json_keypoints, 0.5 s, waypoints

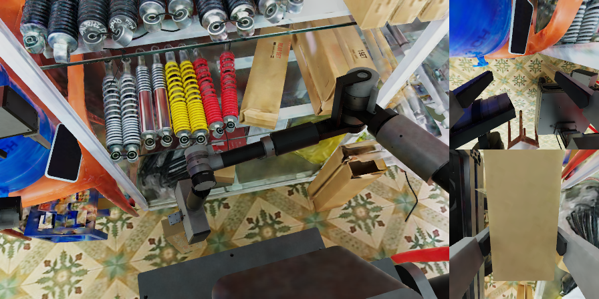R 310 110 341, -2 27 -96, 100 8 0, 52. L 463 380 668, 3 -3 -100, -2 -100 3, 82. Camera 93 44 1210, 44 -11 -89, -24 -97 0
{"right": {"points": [312.6, 78.1, 456.3, 274.1, 107.3, 340.7, 345.7, 113.2, 340.7]}, "left": {"points": [459.8, 384.0, 787.5, 462.1, 329.0, 669.4, 463.9, 430.8, 665.9]}}

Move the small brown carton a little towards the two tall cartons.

{"right": {"points": [313.8, 44.1, 427.5, 284.3, 79.3, 312.6, 344.9, 75.8, 312.0]}, "left": {"points": [459.8, 384.2, 787.4, 462.1, 329.0, 669.3, 463.9, 430.8, 665.8]}}
